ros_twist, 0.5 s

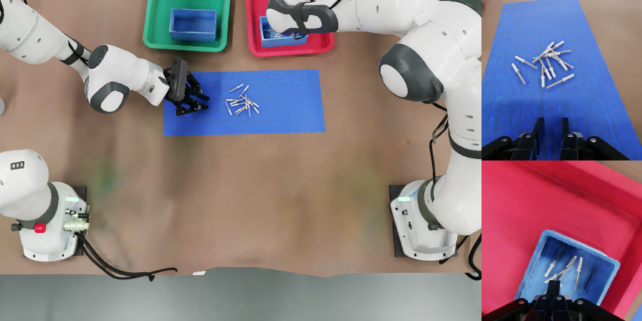R 549 -146 37, 0 0 -100, -86 -50 0, 2. L 313 104 17, -7 -69 -72, -99 11 0, 24. Camera -158 -23 1257, 23 1 -97, 0 -100 -1

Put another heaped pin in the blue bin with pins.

right_twist: {linear: {x: 0.000, y: 0.000, z: 0.006}, angular: {x: 0.00, y: 0.00, z: 0.00}}
right_gripper: {position: 0.016}
left_twist: {linear: {x: 0.000, y: 0.000, z: 0.000}, angular: {x: 0.00, y: 0.00, z: 0.00}}
left_gripper: {position: 0.024}
